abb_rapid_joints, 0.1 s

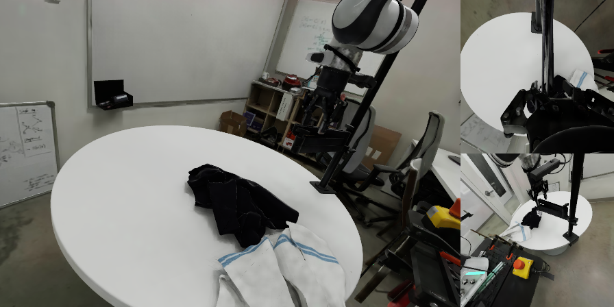R joints 6 22 -30 -125 15 142 -93, 505 -232 245, -2 -1 -100, -87 50 1, 62. Camera 376 449 387, 43 -80 -41, -79 -56 26
MoveAbsJ [5.6,21.5,-30.0,-124.7,14.7,142.2,-93.4], vmax, fine, tool0;
g_MoveTo 61.6;

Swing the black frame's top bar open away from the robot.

MoveAbsJ [4.1,23.2,-28.7,-123.4,16.7,143.0,-95.5], vmax, fine, tool0;
g_MoveTo 62.4;
